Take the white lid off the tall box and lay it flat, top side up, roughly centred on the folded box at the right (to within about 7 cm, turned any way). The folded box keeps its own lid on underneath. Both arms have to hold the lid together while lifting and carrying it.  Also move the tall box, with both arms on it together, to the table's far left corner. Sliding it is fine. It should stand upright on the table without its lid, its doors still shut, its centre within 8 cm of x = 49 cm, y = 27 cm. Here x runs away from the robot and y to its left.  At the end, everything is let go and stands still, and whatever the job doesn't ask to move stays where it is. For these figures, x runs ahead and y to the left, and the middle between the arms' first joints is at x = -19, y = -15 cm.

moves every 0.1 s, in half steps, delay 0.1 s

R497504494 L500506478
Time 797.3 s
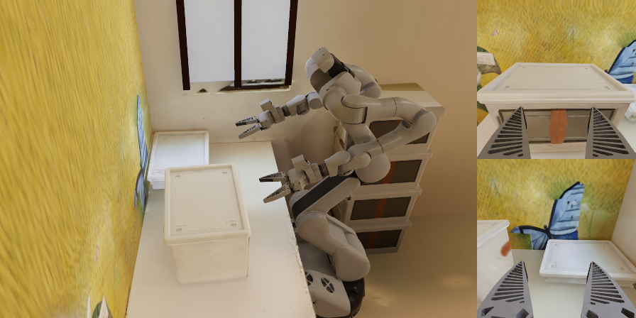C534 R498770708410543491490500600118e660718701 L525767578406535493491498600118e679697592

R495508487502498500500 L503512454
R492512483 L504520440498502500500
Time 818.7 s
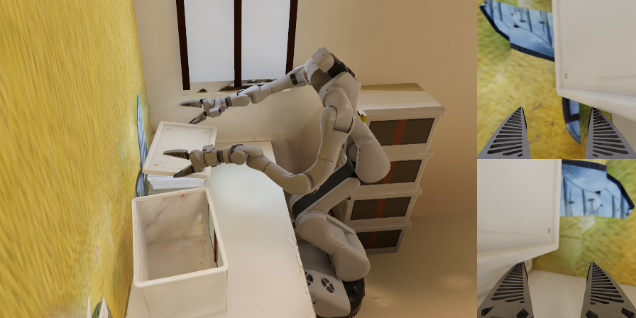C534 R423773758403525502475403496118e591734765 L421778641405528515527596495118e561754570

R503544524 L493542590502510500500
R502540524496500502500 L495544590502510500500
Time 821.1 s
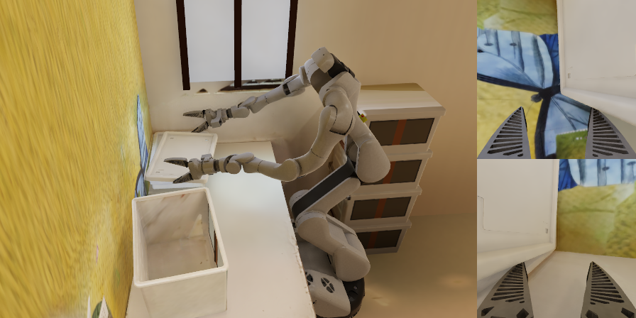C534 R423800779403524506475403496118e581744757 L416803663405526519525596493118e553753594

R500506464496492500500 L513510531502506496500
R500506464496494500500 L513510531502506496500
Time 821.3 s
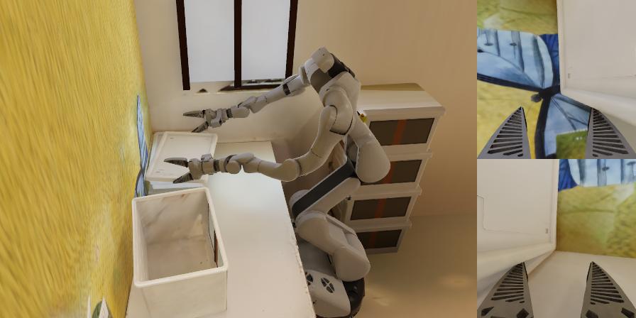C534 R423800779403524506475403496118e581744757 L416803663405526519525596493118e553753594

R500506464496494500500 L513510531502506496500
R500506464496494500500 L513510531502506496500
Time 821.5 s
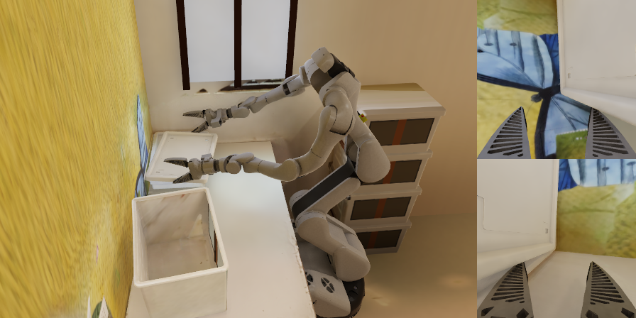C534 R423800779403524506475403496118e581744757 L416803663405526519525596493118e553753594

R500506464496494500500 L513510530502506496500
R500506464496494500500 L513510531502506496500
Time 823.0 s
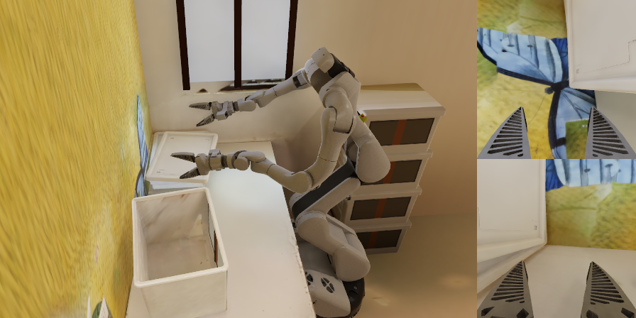C534 R434787780403524511476403499118e596736764 L427790656406526523526596494118e565757578

R537500492 L533494491
R523502494 L521498494
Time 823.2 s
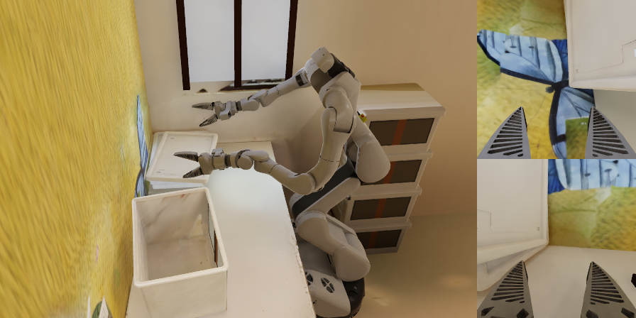C534 R438786779404524510475403498118e600734765 L431789655406526523526596494118e567758576

R519502496 L519500494
R516498498 L519500496
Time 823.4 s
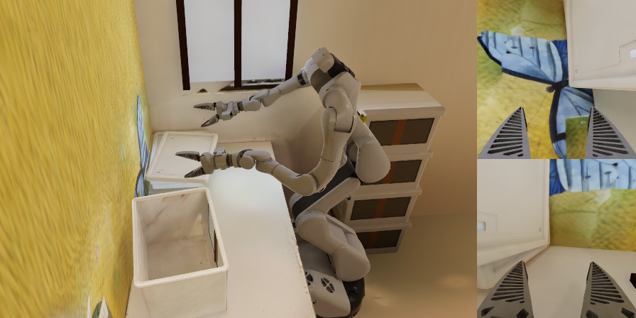C534 R440786778404525510475403499118e602733765 L433788655406527522526596494118e568758575

R518498498 L519502496
R514500499 L517502496
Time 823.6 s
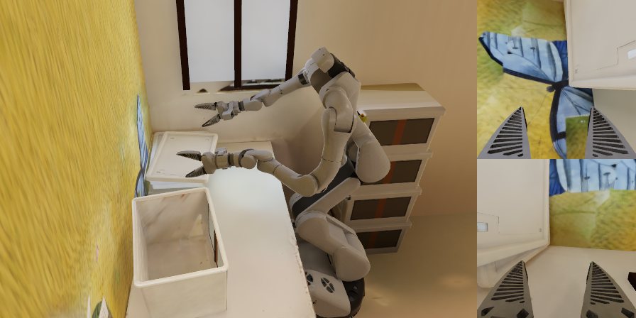C534 R441786778404525510475403499118e603732765 L434788655406527522526596494118e569759574

R512500499 L515502495
R512496499 L512502497
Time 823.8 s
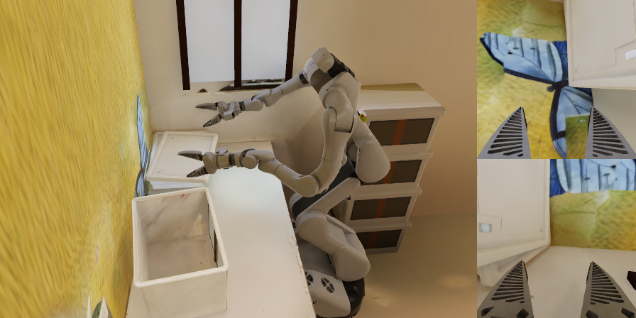C534 R443786778404525510475403499118e604732765 L435787654406527522526596494118e570759574

R512496499 L512502497
R512498499 L512502497
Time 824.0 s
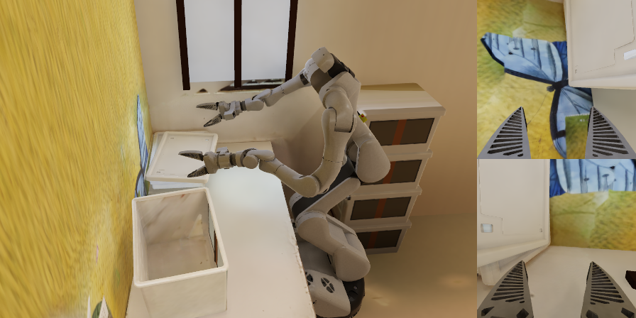C534 R444786778404525510475403499118e605732765 L436787654406527522526596494118e571759573

R506498499 L510504497
L506504497
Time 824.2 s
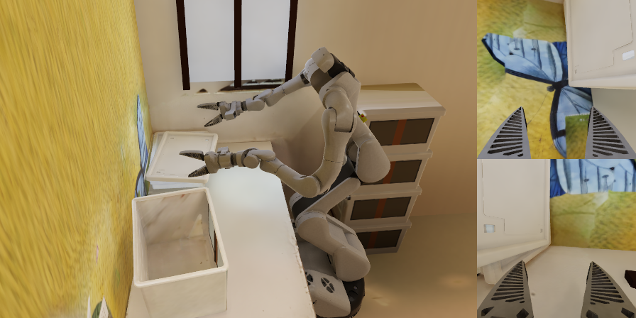C534 R445786777404525510475403499118e606731765 L437787654406527522526596494118e572759573

L504504498
L502504498
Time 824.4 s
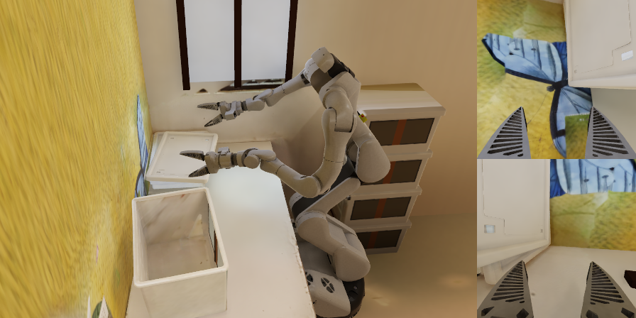C534 R445786777404525510475403499118e606731765 L438787654406527522526596494118e572759573

L502504498
L502504498
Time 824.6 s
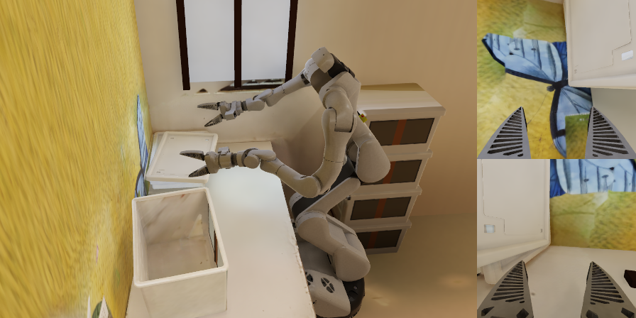C534 R445785777404525511475403499118e606731765 L438787654406527522526596494118e572759573

hold
hold
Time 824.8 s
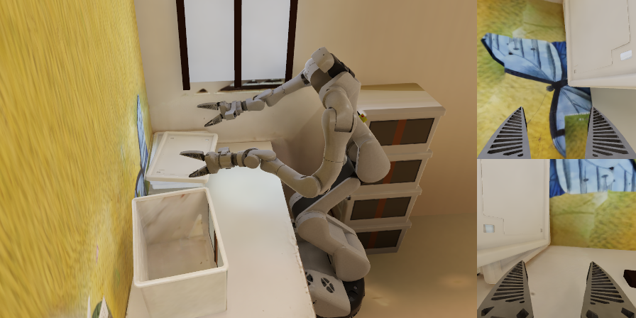C534 R445785777404525511475403499118e606731765 L438787654406527522526596494118e572759573

hold
hold
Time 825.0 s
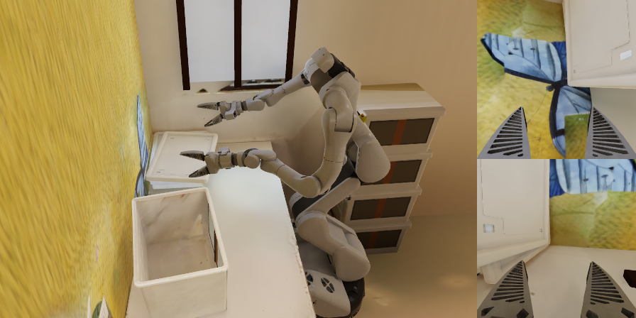C534 R445785777404525511475403499118e606731765 L438787654406527522526596494118e572759573

hold
hold
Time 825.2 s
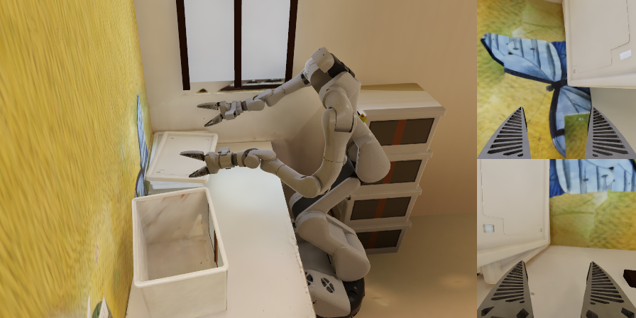C534 R445785778404525511475403499118e606731765 L438787654406527522526596494118e572759573

hold
hold
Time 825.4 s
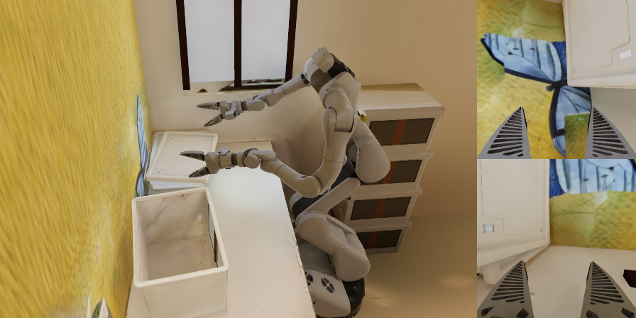C534 R445785778404525511475403499118e606731765 L438787654406527522526596494118e572759573

hold
hold
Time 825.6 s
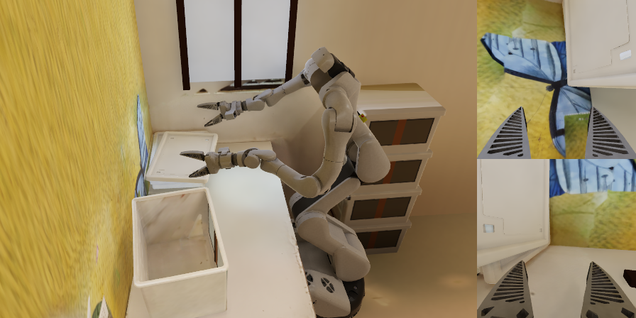C534 R445785777404525511475403499118e606731765 L438787654406527522526596494118e572759573

hold
hold
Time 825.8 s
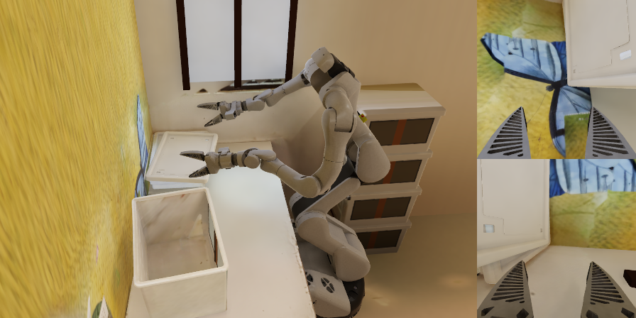C534 R445785777404525511475403499118e606731765 L438787654406527522526596494118e572759573

done
